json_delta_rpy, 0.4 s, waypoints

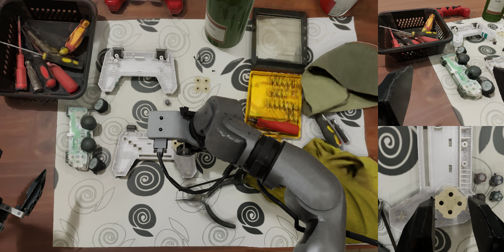R 290 26 24, -10 37 -92, 99 1 -10, 31. L 225 287 122, 89 -34 -29, -35 -94 4, 80. Camera 163 5 812, 20 1 -98, 4 -100 0

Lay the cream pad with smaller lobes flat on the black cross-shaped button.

{"right": {"position": {"x": -0.2, "y": -0.1, "z": 0.1}, "rotation": {"roll": 0.1, "pitch": -0.4, "yaw": 0.3}, "grip": 0.58}, "left": {"position": {"x": 0.0, "y": 0.0, "z": 0.1}}}
